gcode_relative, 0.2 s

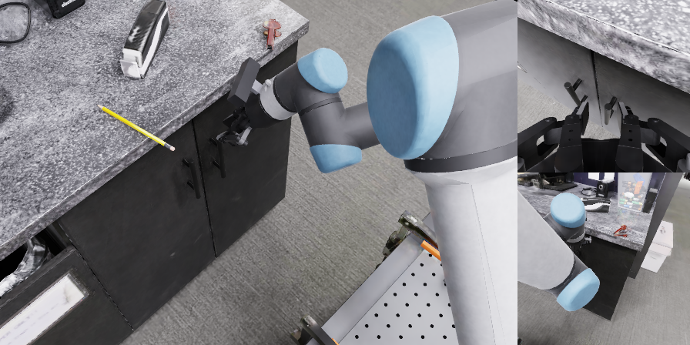R 730 -20 -81, 53 32 -79, 51 -86 0, 34. Camera 213 376 798, 39 -36 -85, -68 -73 0

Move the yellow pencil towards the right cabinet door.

G91 G1 X-9.3 Y25.9 Z37.3 A-2.6 B4.9 C-3.8 S33.7
